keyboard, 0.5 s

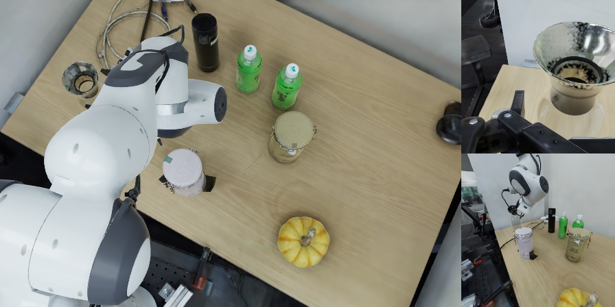R -311 1005 404, -86 43 27, 31 2 95, 88. Camera 1230, 0 97 24, 100 0 0

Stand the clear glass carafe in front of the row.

> a25 f13 w7 x4
